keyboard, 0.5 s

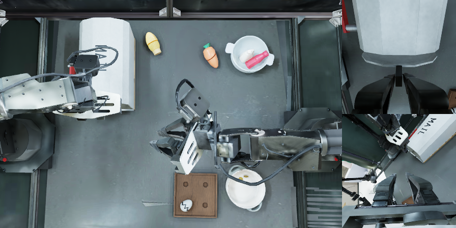R -26 572 8, -84 53 8, 44 60 67, 26. L -190 670 75, -1 100 -3, 100 1 1, 10. Camera 851, 1 99 11, 100 -1 0

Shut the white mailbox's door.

L> r1 w8 k1 x10
